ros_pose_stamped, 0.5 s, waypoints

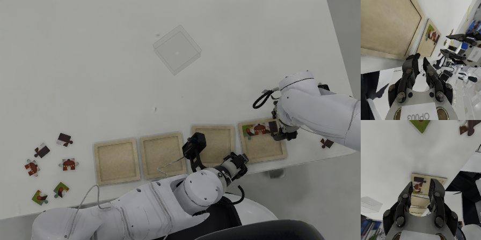R 406 -249 37, 1 1 -100, -99 -15 -1, 42. L 336 -137 38, 37 -61 -70, 37 -60 71, 7. Camera 131 59 1392, 24 -4 -97, -18 -98 0
right_pose: {position: {x: 0.4056, y: -0.2485, z: 0.0370}, orientation: {x: -0.757, y: 0.654, z: -0.001, w: 0.006}}
right_gripper: {position: 0.0419}
left_pose: {position: {x: 0.3361, y: -0.1366, z: 0.0378}, orientation: {x: 0.889, y: 0.249, z: 0.102, w: 0.372}}
left_gripper: {position: 0.0066}

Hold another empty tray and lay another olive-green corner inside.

right_pose: {position: {x: 0.4165, y: -0.3332, z: 0.0370}, orientation: {x: -0.917, y: 0.398, z: -0.005, w: 0.006}}
left_pose: {position: {x: 0.3449, y: -0.0195, z: 0.0266}, orientation: {x: 0.900, y: 0.211, z: 0.088, w: 0.372}}
left_gripper: {position: 0.0077}
